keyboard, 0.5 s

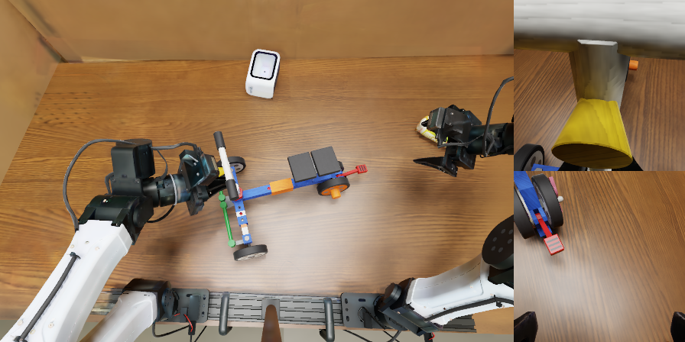R 342 566 296, -56 75 36, 28 -23 93, 85. L -89 549 209, 85 42 33, 36 0 -93, 14. Camera 748, -4 92 38, 100 5 0

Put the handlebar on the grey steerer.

R> d54 f15 w15 k5 e7 l1 L> x14
